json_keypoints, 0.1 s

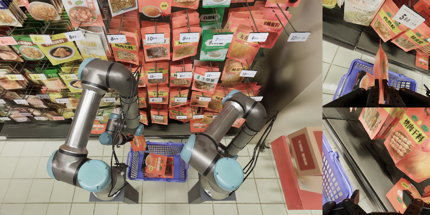R 421 -225 349, 70 23 -67, 66 -58 48, 87. L 345 230 541, 30 -33 -90, 24 -88 40, 10. Camera -143 -10 1857, 50 1 -87, -1 -100 -2
{"right": {"points": [336.8, -252.8, 430.0, 385.8, -193.7, 323.5, 455.9, -255.6, 374.8]}, "left": {"points": [309.2, 269.0, 648.1, 348.9, 216.3, 546.7, 341.7, 242.9, 534.6]}}

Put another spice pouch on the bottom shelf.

{"right": {"points": [293.1, -192.8, 420.5, 329.6, -113.8, 322.0, 401.6, -189.4, 346.4]}, "left": {"points": [312.5, 354.7, 637.5, 373.0, 325.1, 537.7, 364.5, 341.4, 529.7]}}
